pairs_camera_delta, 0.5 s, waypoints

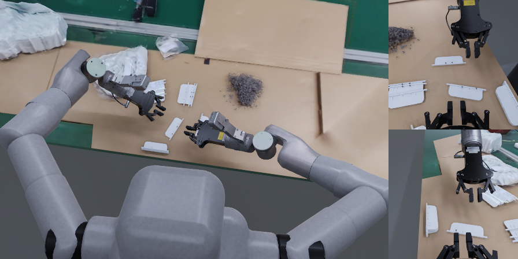R -16 5 1172, -89 -18 42, 33 -89 32, 12. L -113 -63 1206, 77 45 44, -33 89 -32, 13. Camera 1175, 0 -34 -94

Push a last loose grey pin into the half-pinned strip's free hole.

R: position x=+1 y=-1 z=+0 rotation rx=+0.2 ry=+0.0 rz=+0.1 grip=-1 | L: position x=+1 y=-2 z=-2 rotation rx=+0.1 ry=+0.3 rz=-0.2 grip=-1
